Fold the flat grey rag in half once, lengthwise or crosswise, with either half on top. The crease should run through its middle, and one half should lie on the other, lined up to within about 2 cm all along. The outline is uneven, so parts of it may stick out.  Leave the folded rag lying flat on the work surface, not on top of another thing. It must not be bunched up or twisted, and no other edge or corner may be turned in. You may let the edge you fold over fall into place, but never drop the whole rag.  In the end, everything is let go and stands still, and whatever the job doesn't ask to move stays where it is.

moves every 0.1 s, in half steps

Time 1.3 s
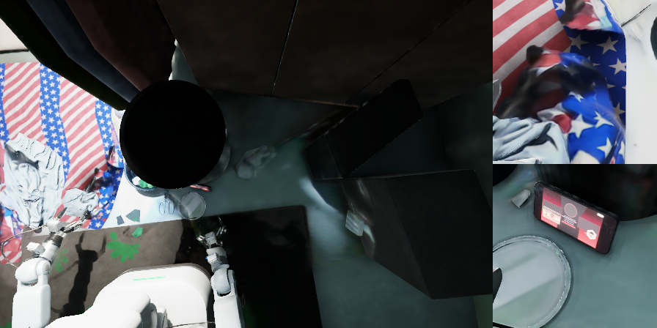C585 R451785207468561573591500541102e498691080 L287786221511558581599499487101e297726072

R519510522498492493500
R536520543496484486500
R533514538499490489500
R533514538499490489492
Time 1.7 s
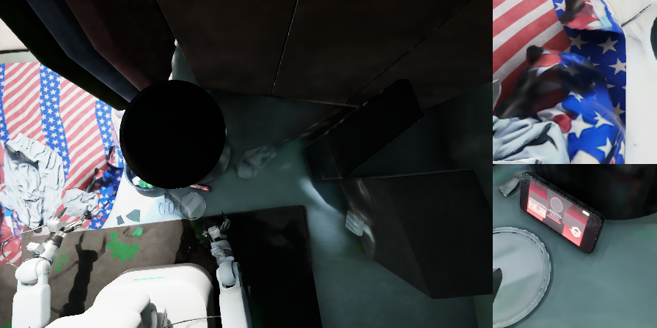C585 R456789213466565568588495548101e502691088 L287786221511558581599499487101e297726072

R538522544496484486492
R547520555496482484494
R546524552494482484494
R548526553495482482495
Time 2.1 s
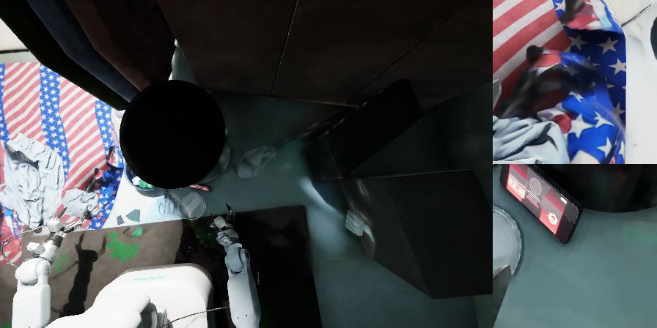C585 R464793222465571561580488559092e508692101 L287786221511558581599499487101e297726072

R546522552496484484500
R546524552496484484494
R548526553494482484495
R548522553496484484500
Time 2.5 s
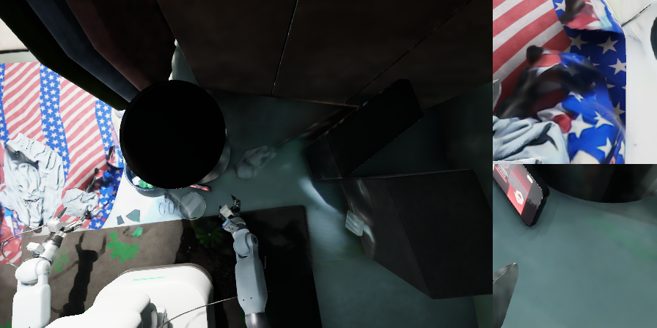C585 R472798232466577554570482569086e512693115 L287786221511558581599499487101e297726072

R547522555496484484494
R545524554496482484495
R547520555496484484500
R547522555496484484494
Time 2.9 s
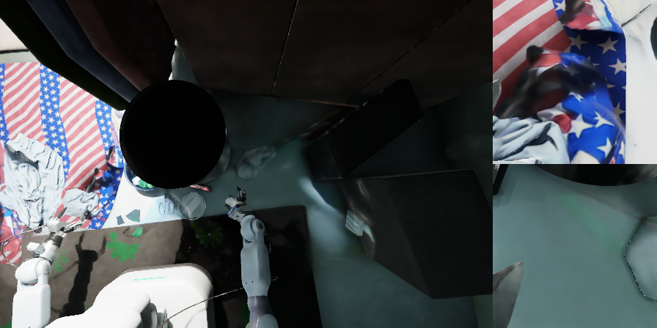C585 R481803241468582547558478579080e511697128 L287786221511558581599499487101e297726072

R546522559496484484495
R543520556496486486500
R543518556496486486500
R542520551497486487500
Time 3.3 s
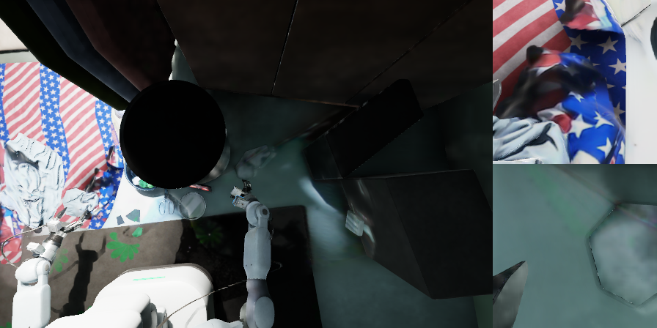C585 R489807251471587540545475586076e508702140 L287786221511558581599499487101e297726072

R536516548497488489500
R530512535498490491500
R522508531500492494500
R521510522498494493500
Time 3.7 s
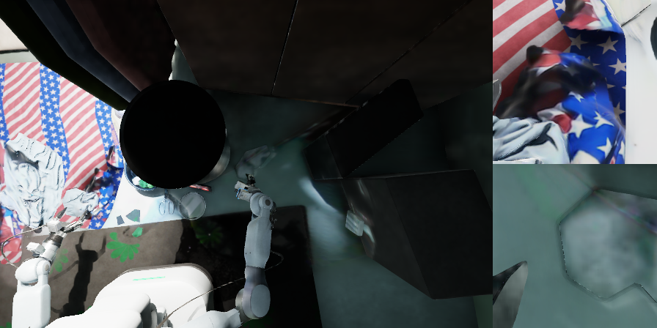C585 R494810257474589537537474589076e504705149 L287786221511558581599499487101e297726072

R515508519497496495500
R512506516499496496500
R511506513499496496500
R507506510
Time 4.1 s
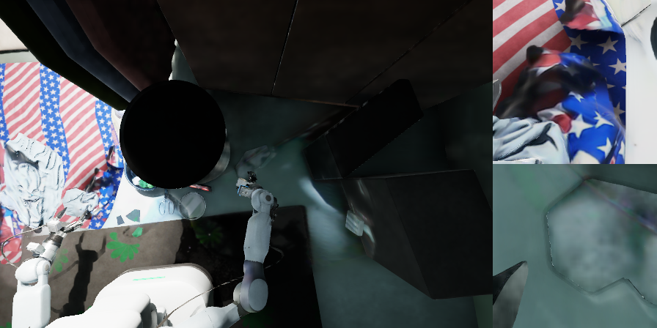C585 R497811260476590535534474590076e502706153 L287786221511558581599499487101e297726072

R507504512499496498500
R509506511
R507504510499498498500
R505502504
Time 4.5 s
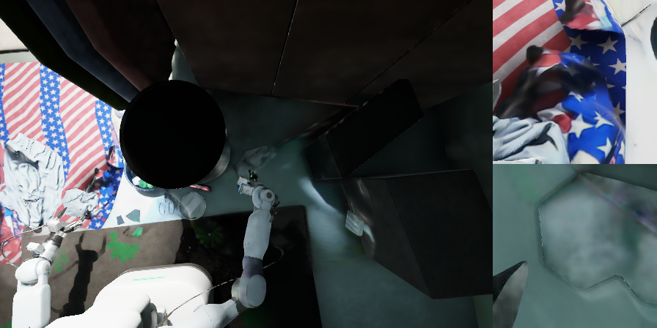C585 R498812262477591534531474591076e500707156 L287786221511558581599499487101e297726072

hold
hold
hold
R488528499499500498476
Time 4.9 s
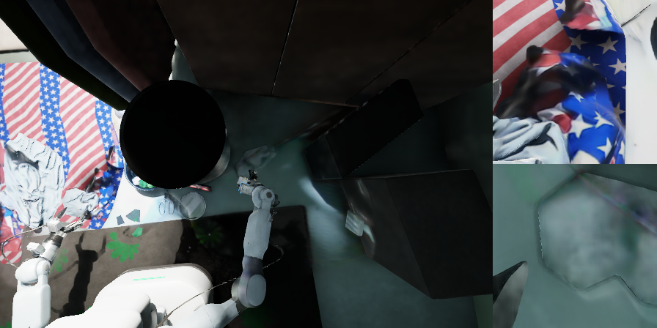C585 R498812262477591534531474591076e500707156 L287786221511558581599499487101e297726072

R476556495497500495476
R467568491495498496482
R475564493495500496474
R482556497495502495478
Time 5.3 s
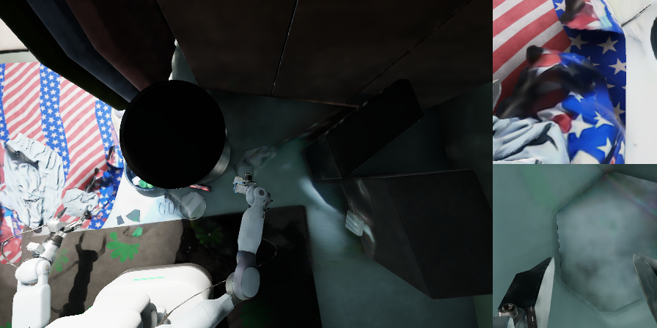C585 R493825261480593531530476592041e494712160 L287786221511558581599499487101e297726072

R483550495495500496484
R484540498497500497495
R496522499
R498518499
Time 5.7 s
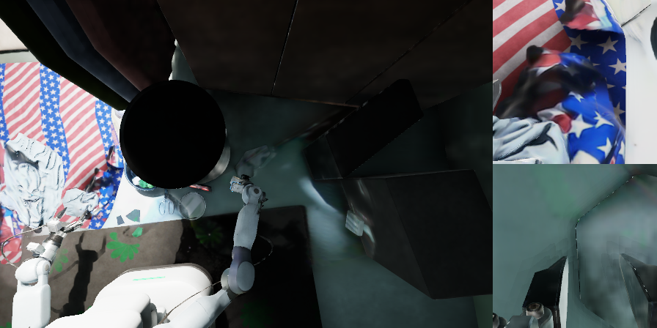C585 R490832260482594529530477593031e490715163 L287786221511558581599499487101e297726072

R502520501
R500524500
R500518500
R502510501
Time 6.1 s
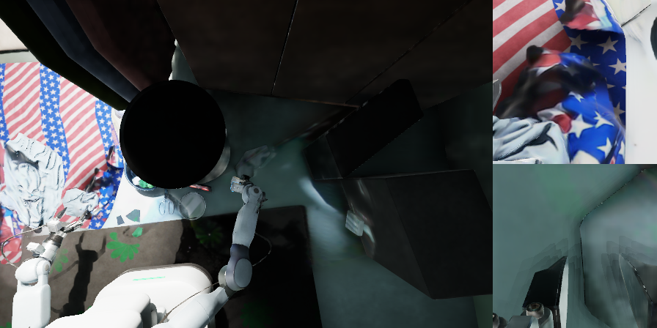C585 R490836260482594529530477593031e487716165 L287786221511558581599499487101e297726072

R502510501
R502512501
R500510500
R500506500500500500495
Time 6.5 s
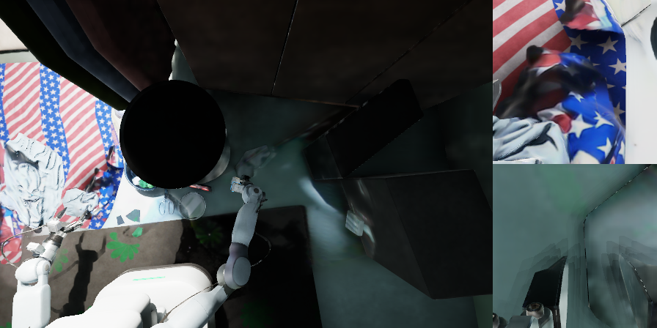C585 R490837260482594529530477593031e486717166 L287786221511558581599499487101e297726072

R499506502500500500495
R499506502500500500489
R499506502500500500492
R502502501500500500477
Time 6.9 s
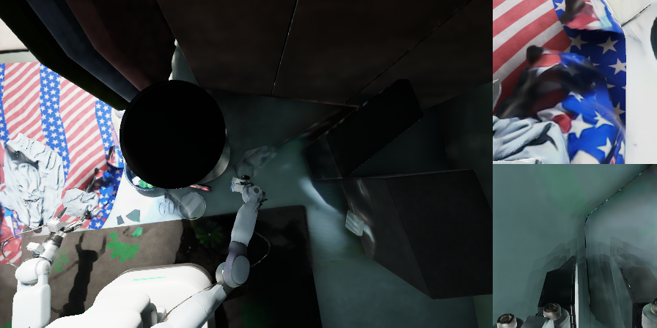C585 R490839260482594528530478593020e485717167 L287786221511558581599499487101e297726072

R500502500500500500480
R499500502500500500489
R499500502500500500492
R499500502502500501492
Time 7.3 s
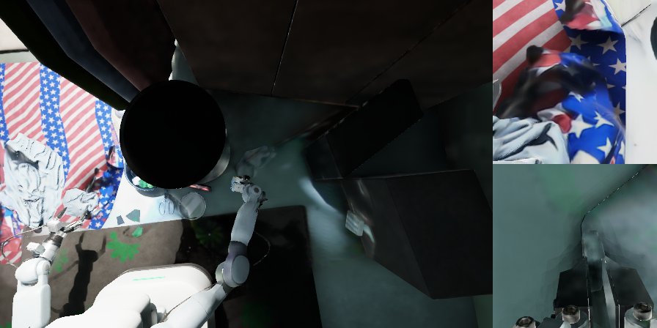C585 R491839261482594529530477593009e485717168 L287786221511558581599499487101e297726072

R500500500500500500492
hold
hold
hold
hold
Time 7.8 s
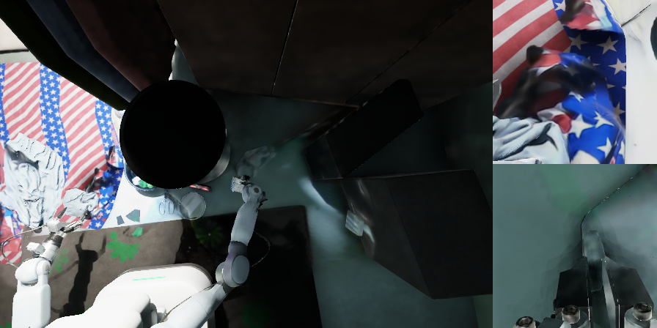C585 R490839260482594528530478593009e486717166 L287786221511558581599499487101e297726072

R495472495509502513492
R493444490516504525492
R504436487518510524492
R500438492519516520492
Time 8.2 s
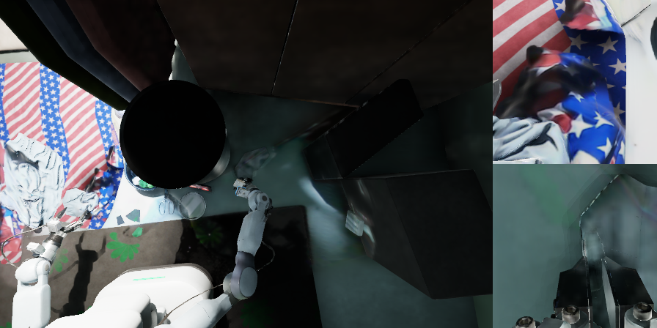C585 R490828260471587540539473588009e493715156 L287786221511558581599499487101e297726072

R499436504520520516492
R509432511521522512493
R519434528521524506493
R527442537520524502493
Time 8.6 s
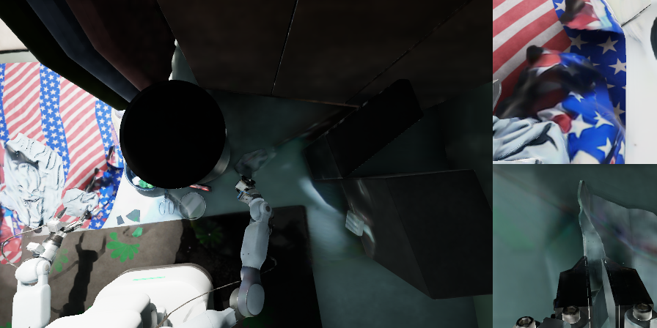C585 R494815264474578557555463575009e499713144 L287786221511558581599499487101e297726072

R530454548517522499493
R536466550514522496492
R531476544511518497492
R530486550509516496492
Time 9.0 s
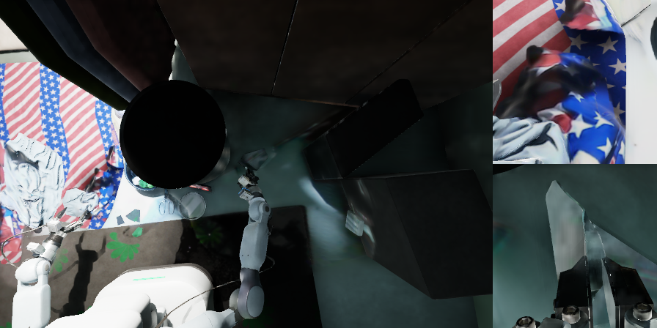C585 R500810272483573567563456564009e499714143 L287786221511558581599499487101e297726072

R540494557510520493492
R539496554508518492492
R536510550506516493492
R541520553505518491493
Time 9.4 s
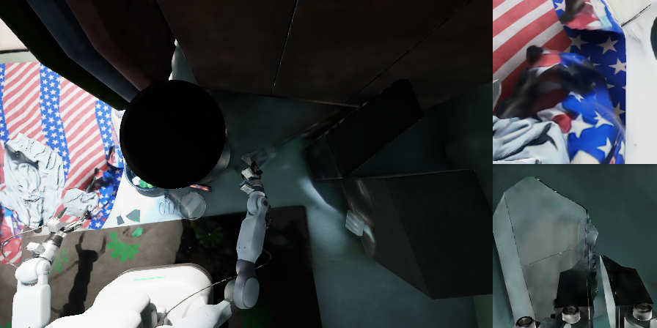C585 R509810285498569573568448551009e493718151 L287786221511558581599499487101e297726072

R536526548505518491493
R519516528502510494492
R517518519499508496492
R519522520499508496492
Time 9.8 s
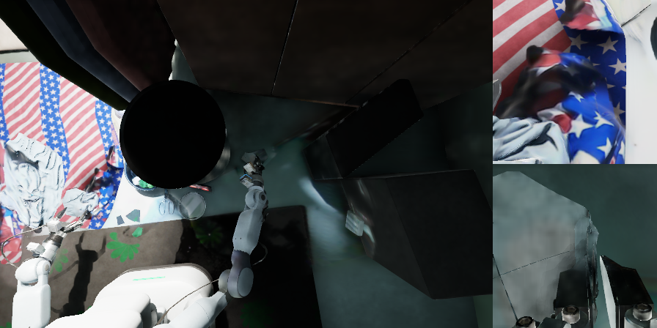C585 R513814291507568573569444545009e487720159 L287786221511558581599499487101e297726072

R513526520499508496492
R514522516499506496492
R513516514499506498492
R512514510
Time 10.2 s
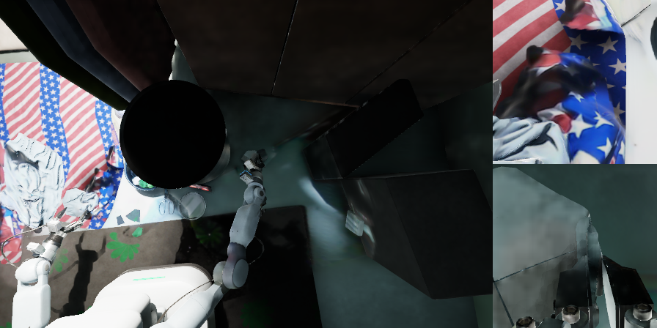C585 R515818294512568573570442542009e482720166 L287786221511558581599499487101e297726072

R508512508499504498492
R509510507
R505510505
R507510506499504498492
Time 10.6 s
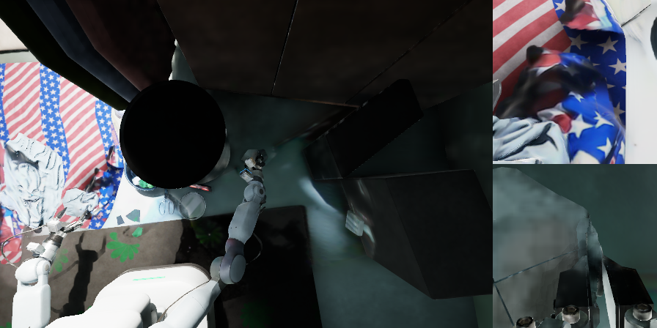C585 R517819296513568572570442542009e480720170 L287786221511558581599499487101e297726072

R505512504
R499506504
hold
hold
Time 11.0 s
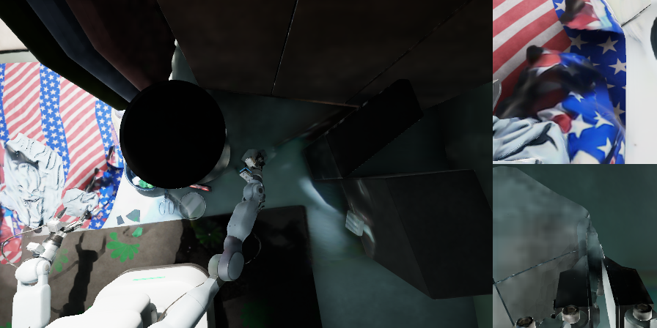C585 R517821296515568572570442541009e478719172 L287786221511558581599499487101e297726072

hold
hold
R500500500500500500523
R500500500500500500523
R500500500500500500519
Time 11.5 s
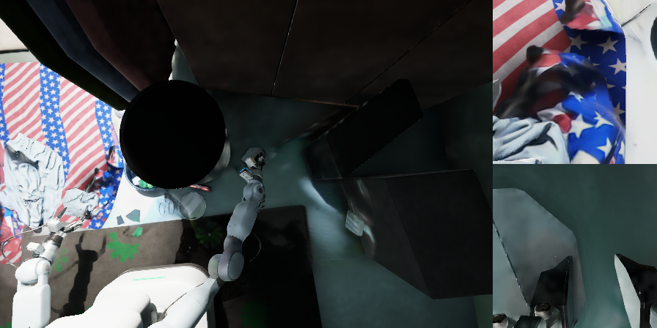C585 R517821296515568572570442541025e478719172 L287786221511558581599499487101e297726072

R500500500500500500506
hold
hold
hold
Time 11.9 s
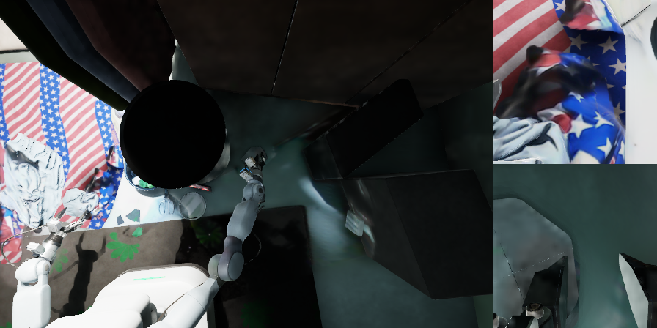C585 R517821296515568572570442541031e479720170 L287786221511558581599499487101e297726072

R495480472500500500525
R490458445500500500525
R481438420502498501518
R466428416502496501505
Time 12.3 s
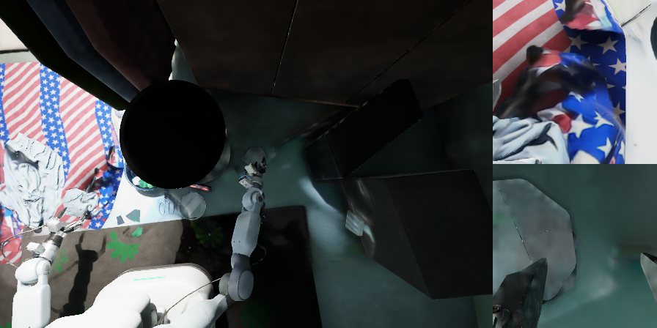C585 R517812284517569571571442540055e490720152 L287786221511558581599499487101e297726072

R464428415
R466430420
R478460452
R488486484
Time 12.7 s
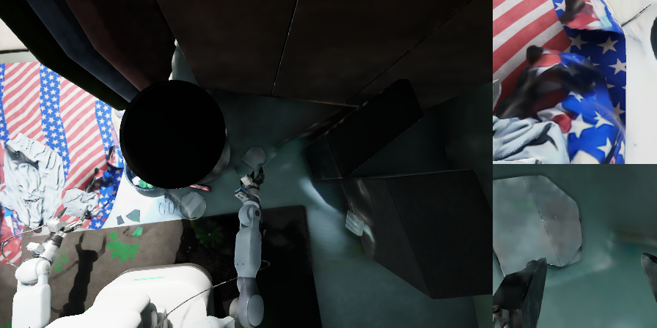C585 R513802272516568572570441541055e499715135 L287786221511558581599499487101e297726072

R495498496
hold
hold
hold
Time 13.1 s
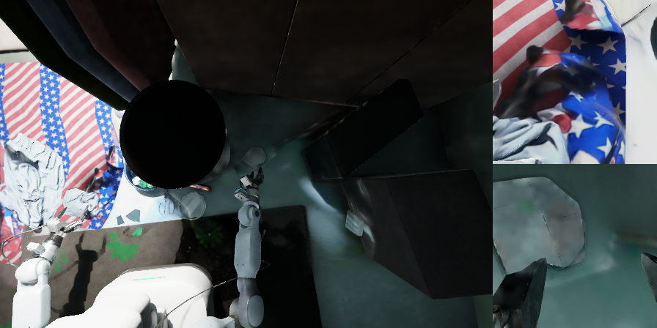C585 R512802272515568572570441541055e499715134 L287786221511558581599499487101e297726072

hold
hold
hold
hold
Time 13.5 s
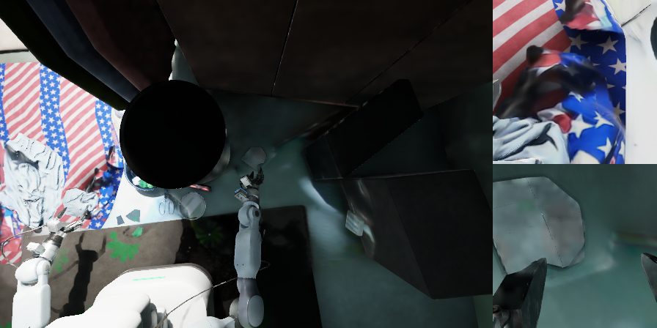C585 R512802272515568572570441541055e499715134 L287786221511558581599499487101e297726072

hold
hold
hold
hold
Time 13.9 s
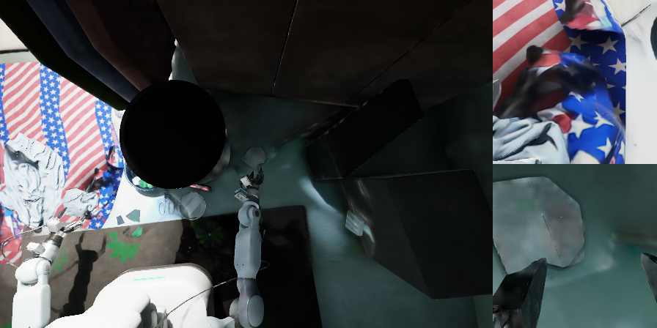C585 R512802272515568572570441541055e499715134 L287786221511558581599499487101e297726072

hold
hold
hold
hold
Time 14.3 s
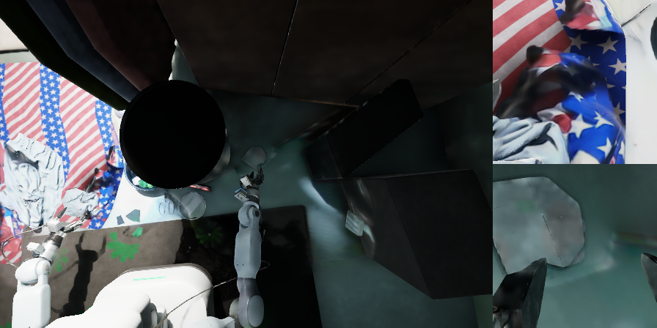C585 R512802272515568572570441541055e499715134 L287786221511558581599499487101e297726072

done
